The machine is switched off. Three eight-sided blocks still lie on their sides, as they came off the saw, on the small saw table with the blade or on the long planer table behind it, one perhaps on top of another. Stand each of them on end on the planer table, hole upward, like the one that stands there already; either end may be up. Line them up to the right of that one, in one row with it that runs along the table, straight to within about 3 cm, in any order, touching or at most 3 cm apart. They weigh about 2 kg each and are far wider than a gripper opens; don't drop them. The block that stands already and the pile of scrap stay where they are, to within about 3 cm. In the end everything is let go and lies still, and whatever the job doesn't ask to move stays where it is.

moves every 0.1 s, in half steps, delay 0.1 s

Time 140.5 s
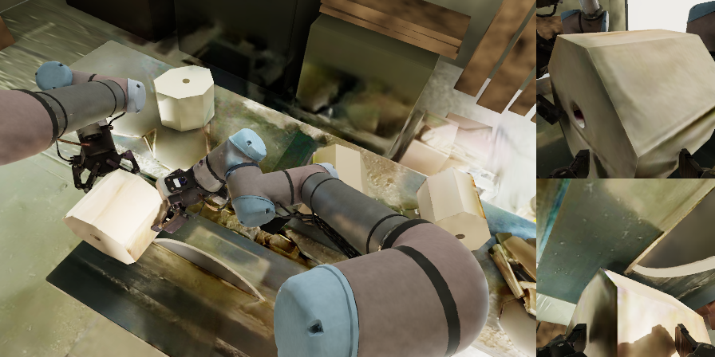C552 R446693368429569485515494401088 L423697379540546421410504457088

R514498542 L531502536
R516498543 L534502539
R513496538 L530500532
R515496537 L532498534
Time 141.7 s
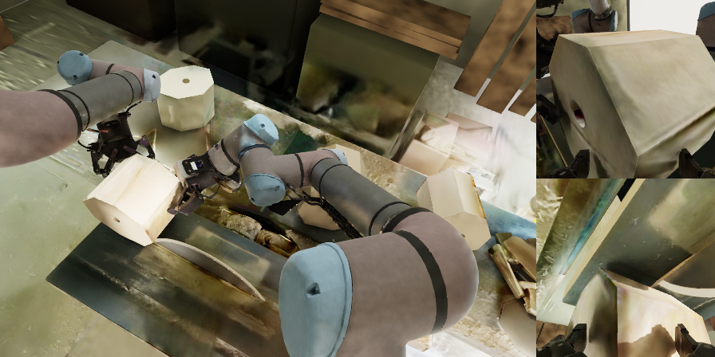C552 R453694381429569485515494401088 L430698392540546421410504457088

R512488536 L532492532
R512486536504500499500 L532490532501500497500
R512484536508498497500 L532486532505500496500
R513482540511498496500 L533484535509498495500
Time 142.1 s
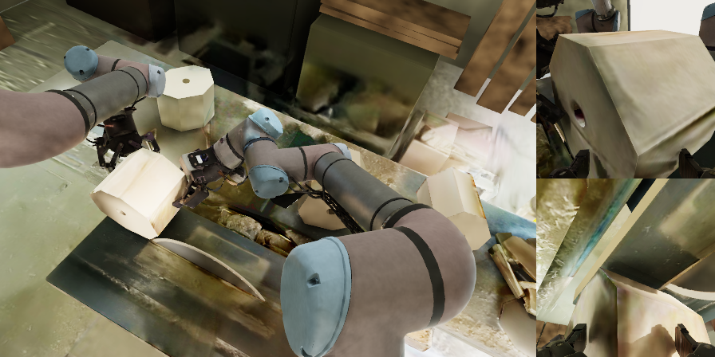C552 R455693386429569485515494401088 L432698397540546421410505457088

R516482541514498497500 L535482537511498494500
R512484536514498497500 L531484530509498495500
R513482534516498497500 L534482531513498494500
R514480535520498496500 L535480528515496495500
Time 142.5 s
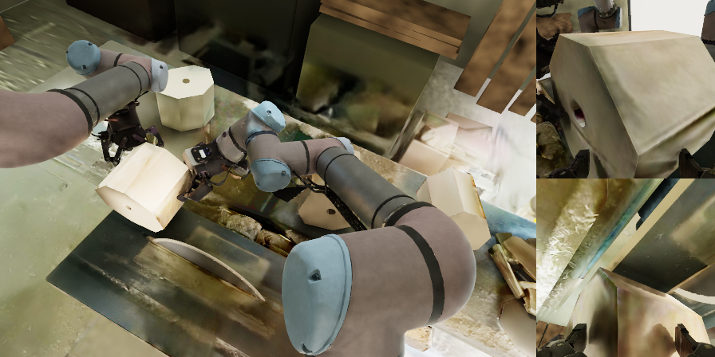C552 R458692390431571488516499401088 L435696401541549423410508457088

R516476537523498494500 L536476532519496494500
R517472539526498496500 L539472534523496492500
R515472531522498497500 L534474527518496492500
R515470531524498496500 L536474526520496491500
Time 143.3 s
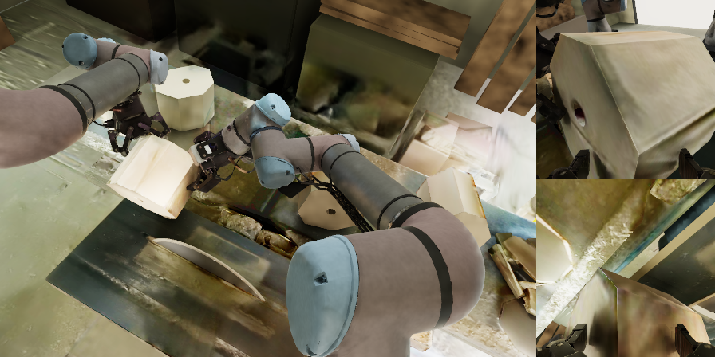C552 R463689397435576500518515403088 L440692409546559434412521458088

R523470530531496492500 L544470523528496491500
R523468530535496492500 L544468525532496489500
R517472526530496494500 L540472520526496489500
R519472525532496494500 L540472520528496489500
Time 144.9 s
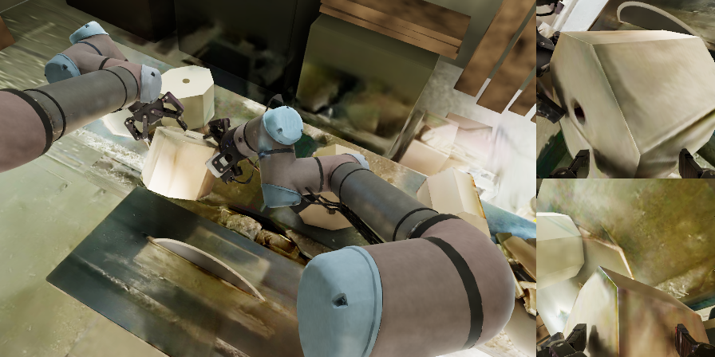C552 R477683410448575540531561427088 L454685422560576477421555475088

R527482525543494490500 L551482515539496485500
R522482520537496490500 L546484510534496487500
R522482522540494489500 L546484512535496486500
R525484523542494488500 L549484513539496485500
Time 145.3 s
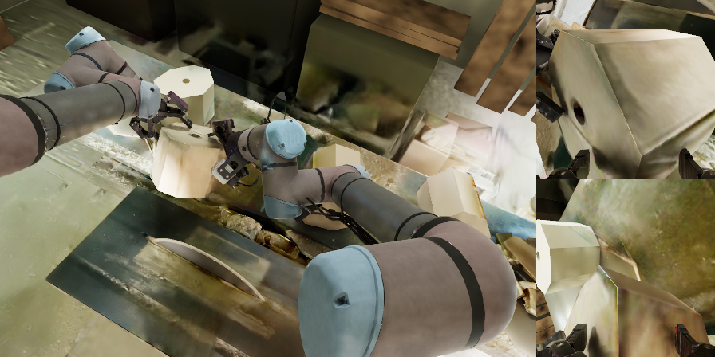C552 R481682413450571550535570437088 L457684424564576490424562482088

R520488521537494492500 L544484511532498487500
R522488522539494491500 L546484512535498486500
R523488526541494491500 L549482513537498485500
R520490521535496491500 L546484510534498487500
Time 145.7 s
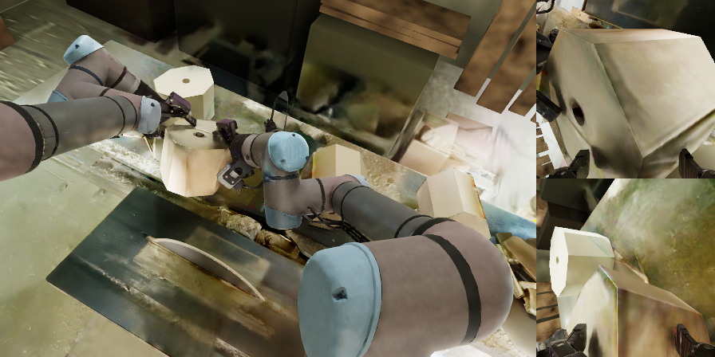C552 R484682416452564560540577450088 L460683427568574503427568491088

R521490525537496490500 L547486514535498486500
R522492527539496489500 L547488516537498485500
R519494525537494490500 L547490514534498487500
R519500525537494490500 L545500515535498486500
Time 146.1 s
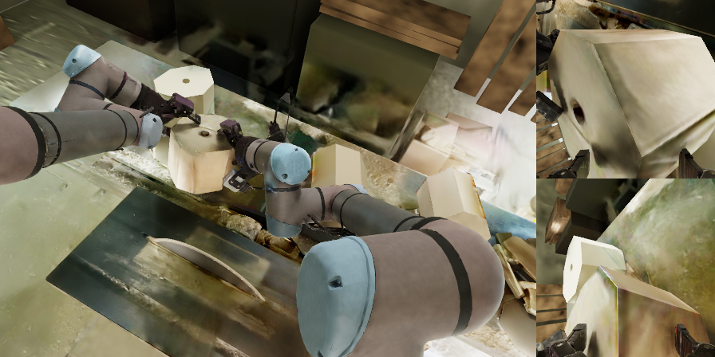C552 R488682420455557569545581462088 L464682430571569515430572501088

R517506526539494491500 L543506515535498486500
R515510525537494492500 L540512514534498487500
R509518520534494493500 L537520509530500488500
R505524515527496493500 L533528504524500490500
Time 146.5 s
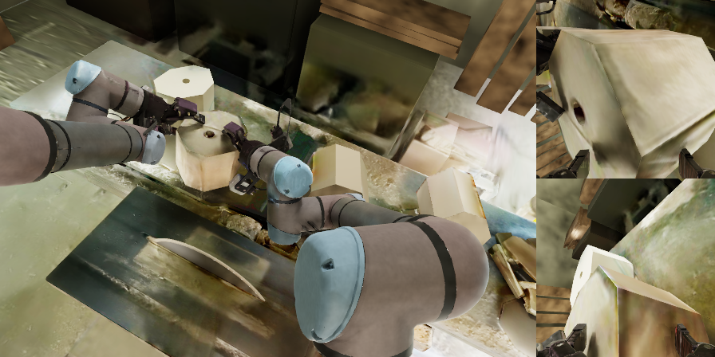C552 R491684423455548575549584475088 L467683433574562526434574510088

R501528510522496495500 L530532501518500492500
R498528507516496497500 L525534498513502494500
R493524504510496499500 L522532497507502496500
R492522503506498500500 L520530496
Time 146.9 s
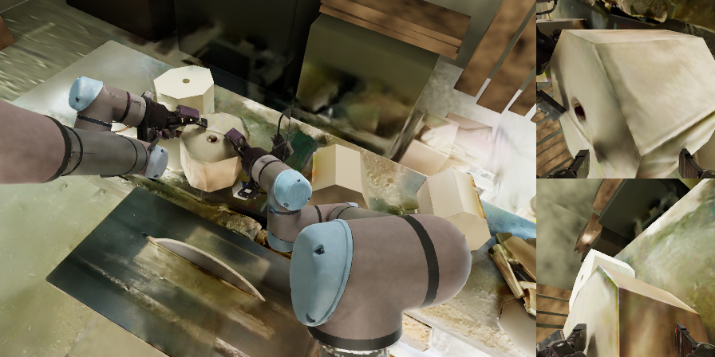C552 R492688424456544579551584482088 L468687434575558531435575515088

R490520501 L519528494
R489518499 L516526492
R489516499 L516526492
R487508498 L516518492
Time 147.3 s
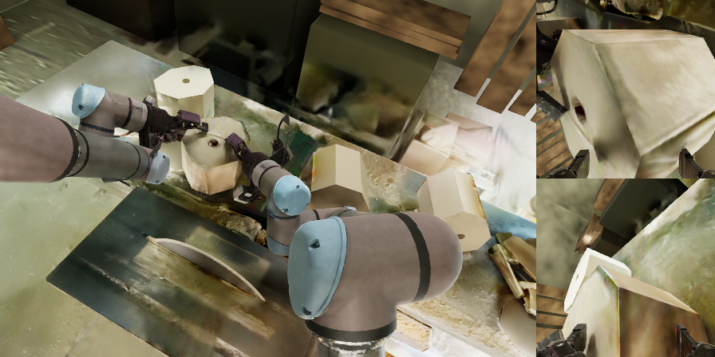C552 R492692425456543579551584482088 L468691434575558532436575516088

R487506498 L515518493
R487504498 L514516491
R487502498 L514512491
R487502498 L514512491
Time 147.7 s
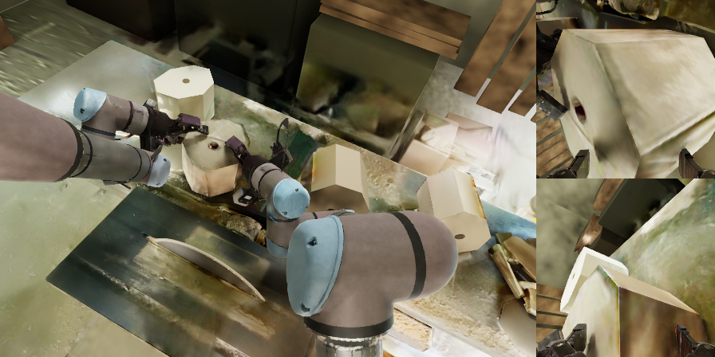C552 R493695425456543579551584482088 L469693434575558532436575516088

R487502498 L514512491
R487500498 L514510491
R489496499 L510506492
R500500500500500500500 L500500500500500500500
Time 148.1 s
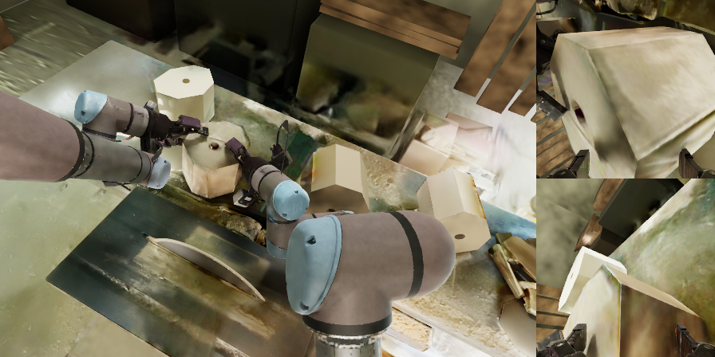C552 R492696425456543579551584483088 L468694434575558532436575516088

R500500500 L500500500
hold
hold
L509500497
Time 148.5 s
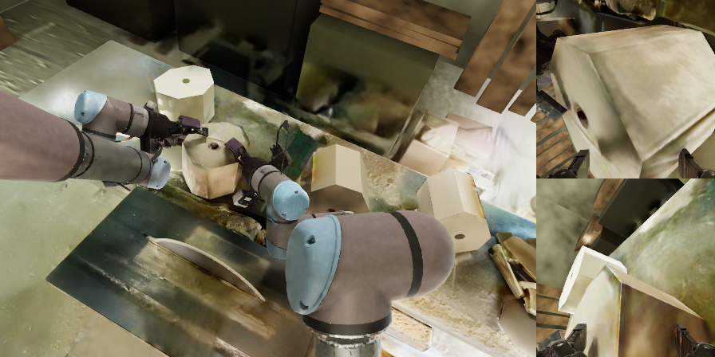C552 R492696425456543579551584483088 L468695434575558532436575516088

L509500497
L509500497
L509500495
L509500495
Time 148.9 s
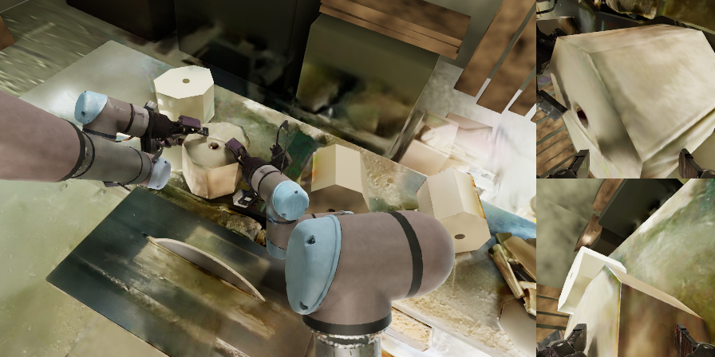C552 R493696425457543579551584482088 L469695434575558532435575516088

L507500496
L507500496
R505498496 L499500498
R513498494 L492498501
R514492491499500503500 L488496489501502502500
R516486491 L481492481501500504500
R514478491497502505500 L478488472503500508500
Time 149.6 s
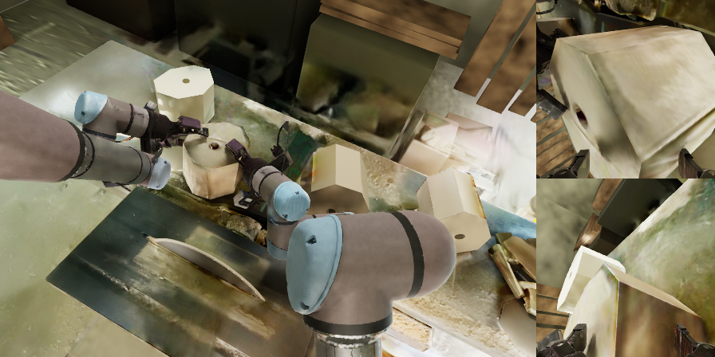C552 R493696424456544579551584482088 L468694433575558532435575516088

R510476492496502506500 L478486465503498509500
R508474493496504508500 L477486461503498509500
R508474493494504508500 L478484459505498509500
R508472491494504508500 L477484457505498509500
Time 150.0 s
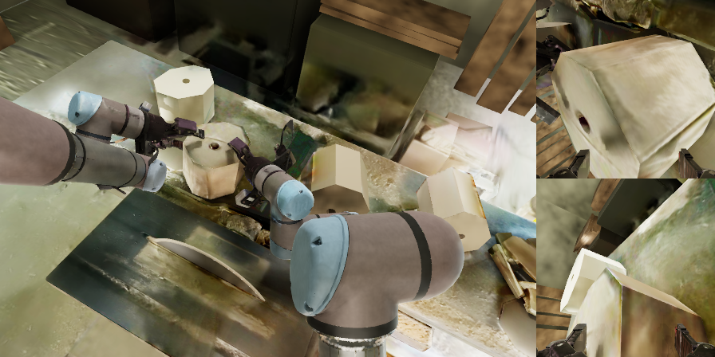C552 R494693423456544578549585480088 L465693429572560533433572517088

R506476494496504506500 L482488464504500507500
R508476493496504506500 L484488463505500509500
R508478493496504506500 L485488463506500511500
R509476491496504506500 L487488460506498513500
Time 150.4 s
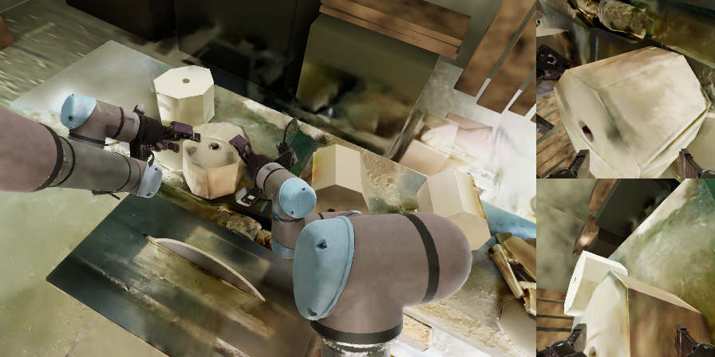C552 R495691422456544578546586478088 L463691425570562535430569518088

R509476491496504506500 L487488456504498513500
R509474491496502506500 L487490454504498513500
R509474491494502506500 L487490454506498513500
R509474491494504508500 L487490454506498513500
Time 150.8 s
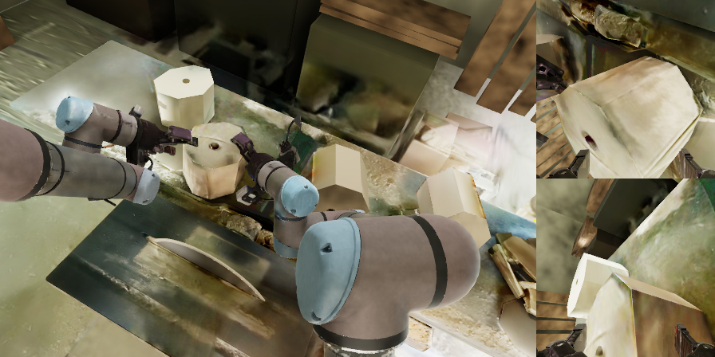C552 R496688421456545578544586475088 L461690419567565537426565519088

R508478493496502506500 L487492462506498511500
R509478491496504506500 L491492461506498513500
R509478491496504506500 L495494460507498515500
R511476488494504508500 L498496456508498516500
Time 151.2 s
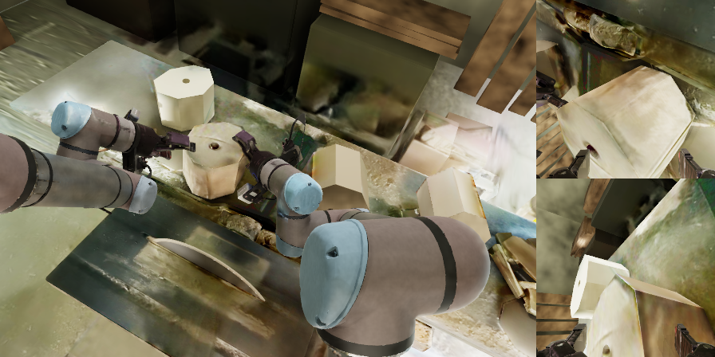C552 R497686420456545577541587473088 L460689415563567539423560520088

R513474487494504508500 L501496453508498518500
R513472487492504509500 L501498451508498518500
R513472487494504508500 L501498453508498518500
R515472487492504509500 L506502456509498520500
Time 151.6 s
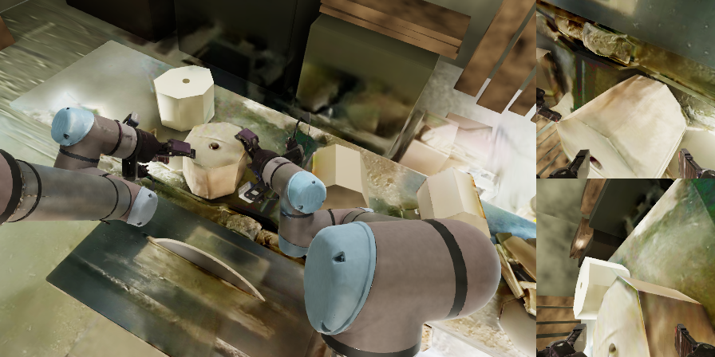C552 R498683418455546577538587470088 L460689409557571542418554521088

R516470484492506509500 L513506458509498522500
R518470484491506511500 L518508458512498523500
R520468483491506511500 L520510460513498525500
R518472484493506511500 L518510465511498522500
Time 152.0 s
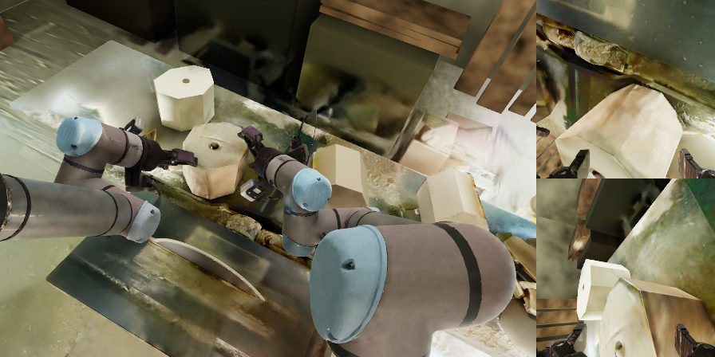C552 R500680417455547576534588466088 L462689404550574545414545523088

R520472483492506509500 L522514470509496522500
R522472482492506509500 L523518475509496522500
R523472482491506511500 L528522478510496524500
R523470480491506511500 L532524481513496525500
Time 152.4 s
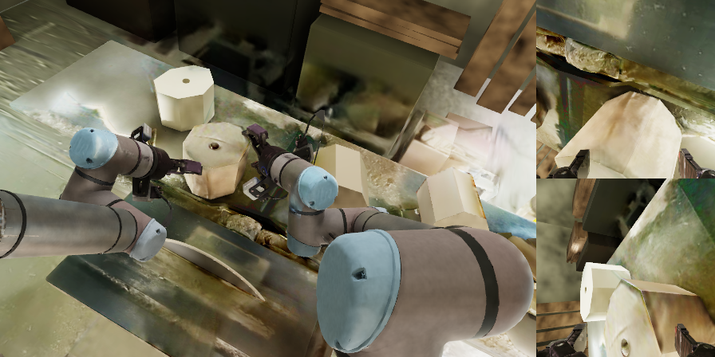C552 R502677415455548576530588462088 L465691400542576549409535523088

R520476483492504509500 L527520485511498522500
R520476483492504509500 L527522491511498522500
R522476482492504509500 L526526496509498522500
R523476482493506511500 L527532499510496524500
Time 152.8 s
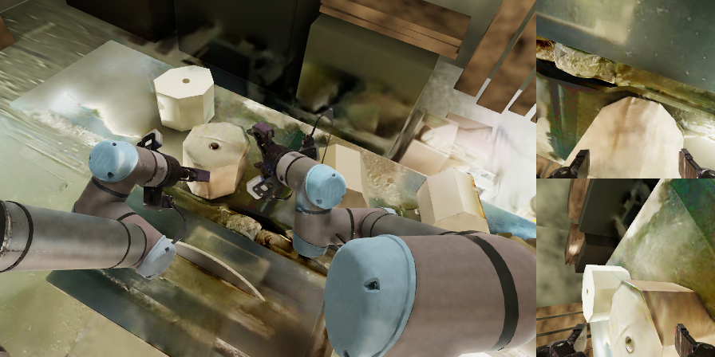C552 R504674413454548575525588459088 L468694399534577553406526524088

R525474479491506511500 L528536501511496526500
R522478482493504511500 L524532503509498522500
R522480482492504509500 L522532508509498522500
R523480482492504509500 L519532513509498522500
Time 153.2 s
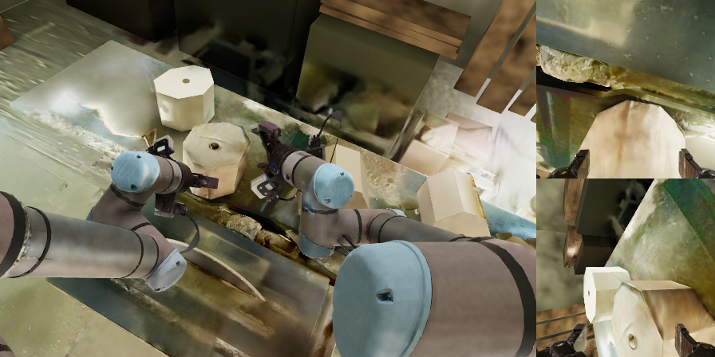C552 R506671410454549574521587455088 L471698399526578557404515523088

R525480481492506509500 L519534519512496523500
R527478480491506511500 L518538522512496523500
R523482482493506511500 L515534520509496522500
R527480480491506511500 L513524521507498515500
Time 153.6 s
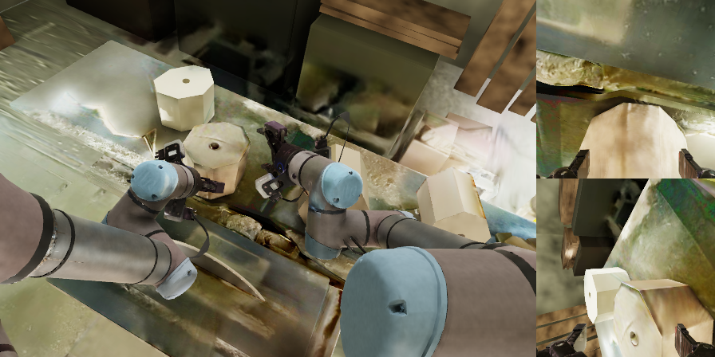C552 R509669408453549573516586452088 L473702401518578561403505522088

R528480478491506511500 L509514522505498509500
R532478477489506512500 L508508523
R530480477491506511500 L505504522
R532482477491506511500 L504504520
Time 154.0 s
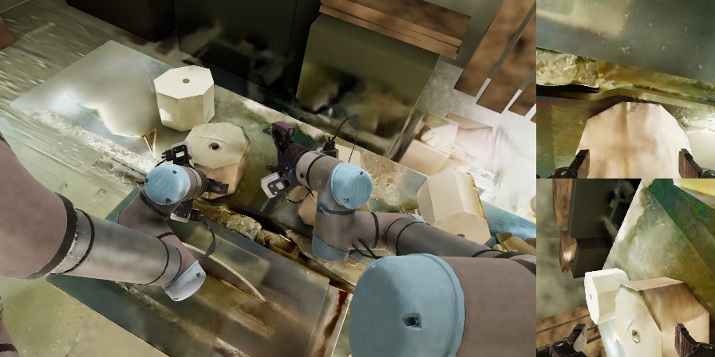C552 R513667406453550572511585448088 L475703404515577562402501522088

R534482474489506512500 L504502518
R535482473490506514500 L503502516
R532484477491506511500 L503502514
R534484476489506512500 L503502514
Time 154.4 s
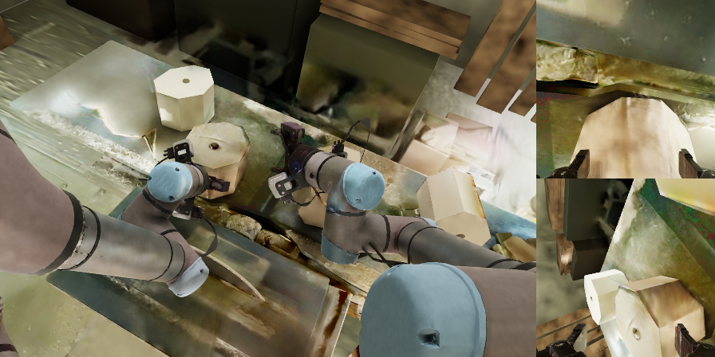C552 R516665403452551571505583445088 L475703406514577563402500522088

R536486475489506512500 L503502516
R538486475490508514500 L504502518
R534488476491506511500 L504502518
R536488475491506511500 L506502523
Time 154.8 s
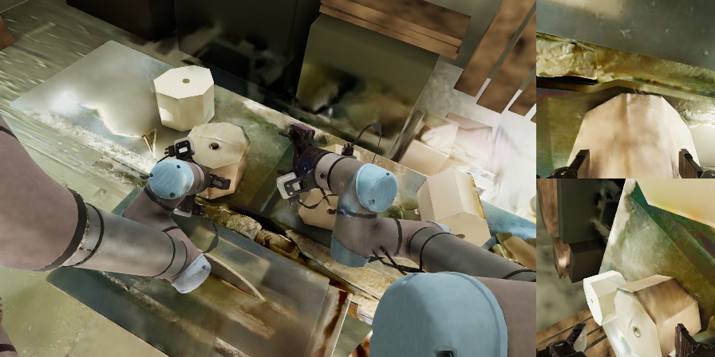C552 R520663400451551571500581441088 L475703407514577563402500522088

R536490475489506512500 L508502529
R540490474490508514500 L509502535
R534492476489506512500 L507502534
R533492478491506511500 L508502537
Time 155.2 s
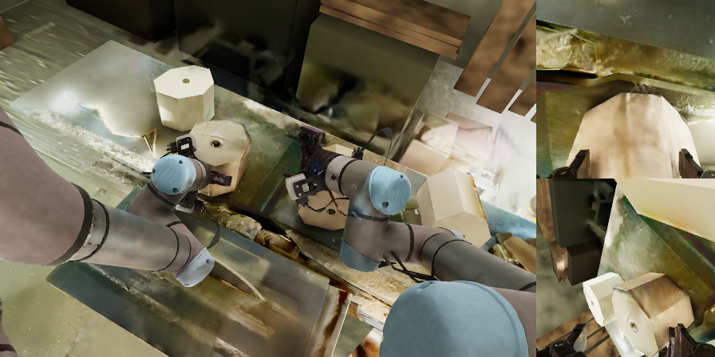C552 R525662397450552570494578438088 L476704411514577563402500522088

R530494482492506509500 L509502541
R528494482492504509500 L509502546
R526496483492504509500 L509502547
R526496483492504509500 L510502549
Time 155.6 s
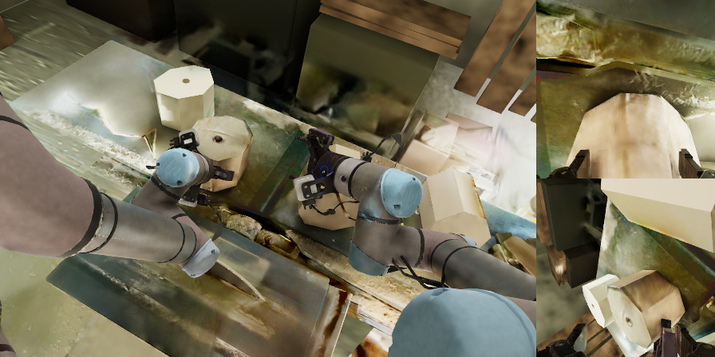C552 R528662395450552569490576435088 L477704416514577563402500522088

R524496484494504508500 L509502547
R527496485494504508500 L511502547
R527496485494506508500 L511502547
R527498485494506508500 L512502549
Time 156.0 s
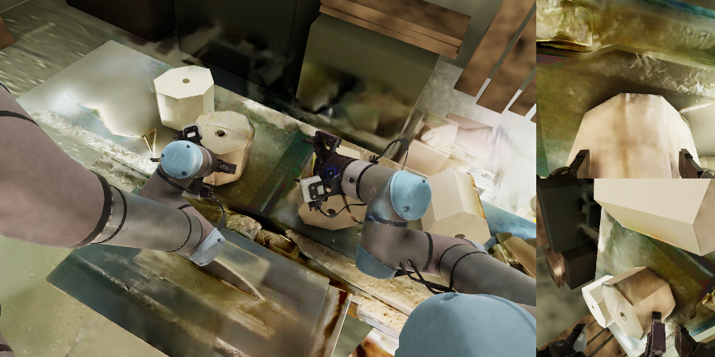C552 R531662393449552568486573433088 L479704421514577563402500522088

R527498485492506509500 L510502549
R526498483492504509500 L510502549
R524498484492504509500 L509500547
R524498484492504509500 L509502547
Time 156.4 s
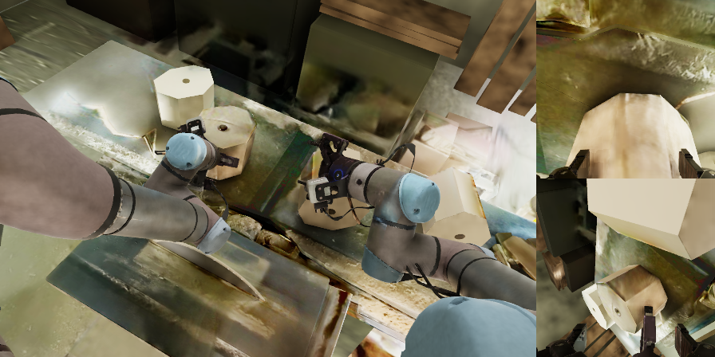C552 R534661391448552568482571432088 L480704427514577563402500522088

R525500485494504508500 L509502547
R527500485494504508500 L510502549
R527500485494504508500 L510502549
R527500485494504508500 L510502549
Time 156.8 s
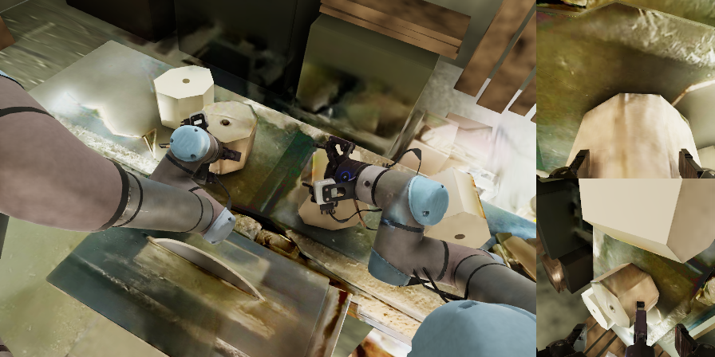C552 R537662390448552567479568430088 L481704433514577563402500522088

R527500485492504509500 L509502547
R525502485492504509500 L509502547
R525502485492504509500 L509502547
R525504485492504509500 L510502549
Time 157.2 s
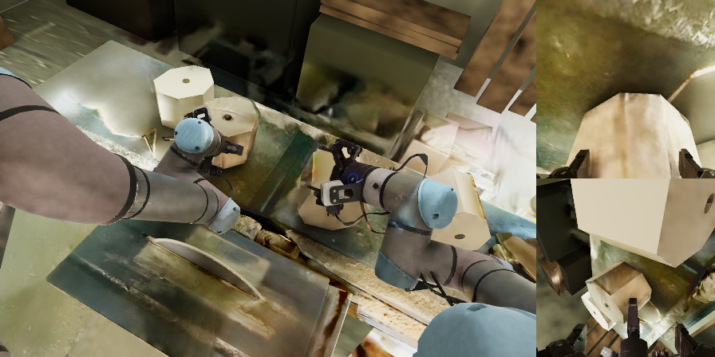C552 R540662388447553566475565428088 L482704438514577563402500522088

R525504487494506508500 L510502549
R525504487494506508500 L509502547
R523502488494504506500 L511502545
R520502489496504506500 L508502537
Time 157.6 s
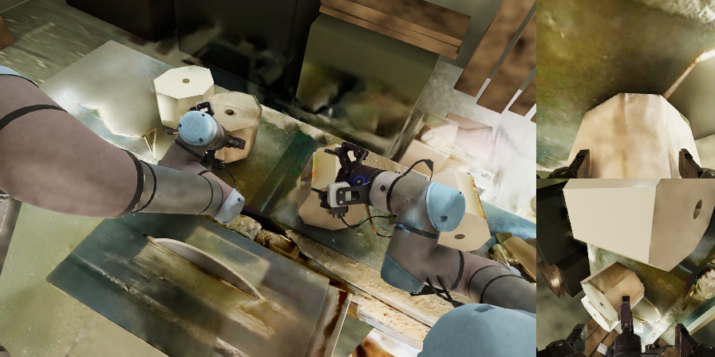C552 R543662387446553566472562427088 L484704444514577563402500522088

R522502489494504506500 L506502532
R522504489494504506500 L504502526
R523504488494504508500 L503502522
R523504488494504508500 L504502520
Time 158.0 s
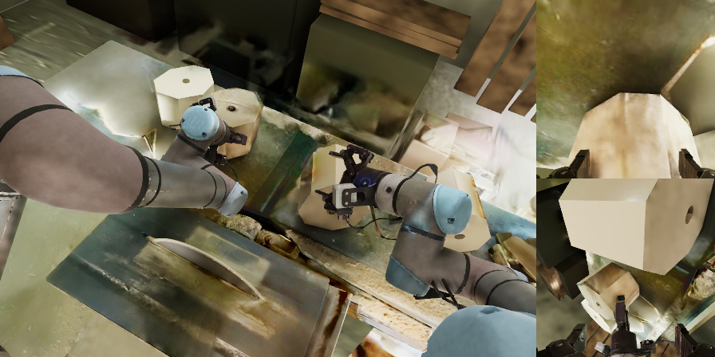C552 R545663385446553565469560426088 L484704448514577563402500522088

R523504488494504508500 L504502520
R522504489494504506500 L504502518
R518504490496504506500 L503504516
R516504491496502506500 L502504512
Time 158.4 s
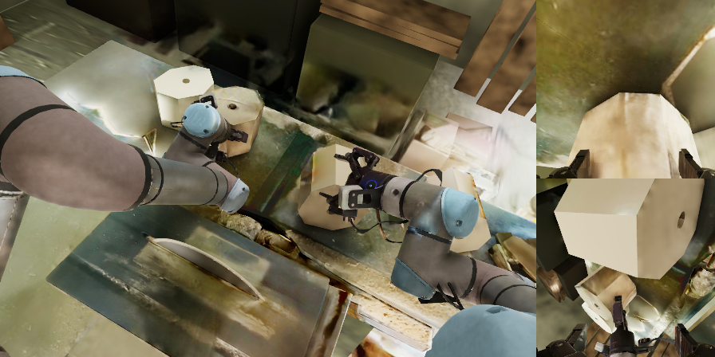C552 R548663384445553565466557425088 L485704450514577563402500522088

R515504493496502506500 L501504508
R515504493497502505500 L500504506
R515504493 L499502504
R513502494497502503500 L499502504
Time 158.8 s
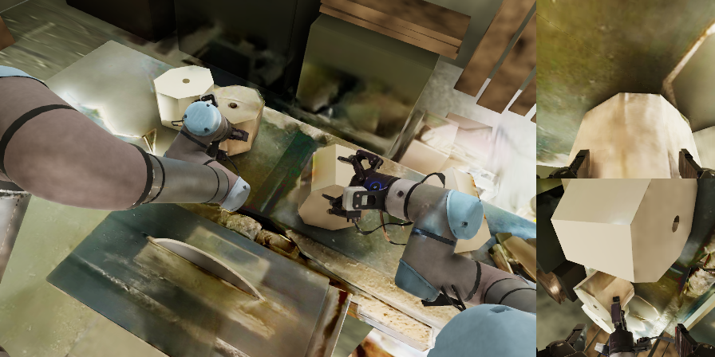C552 R549664383444553564464555424088 L485704451514577563402500522088

R511502494 L499502504
R511502494497502503500
R509502495
R509502495
